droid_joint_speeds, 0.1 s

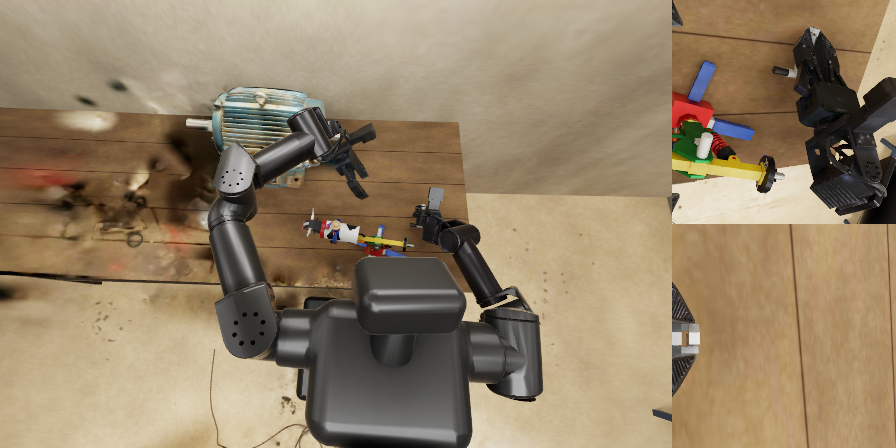R joints -11 -30 27 -95 -60 42 -43, 479 -238 48, 56 -11 -82, -9 -99 7, 21. L joints -86 28 -96 -72 56 38 -67, 450 14 266, -38 -59 -72, -89 1 46, 103. Camera 50 92 1179, 29 2 -96, 8 -100 0

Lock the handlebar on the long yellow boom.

[0.20, -0.48, 0.41, -0.53, 0.64, -0.14, 0.04, 1.00, 0.00, 0.00, 0.00, 0.00, 0.00, 0.00, 0.00, 0.00]
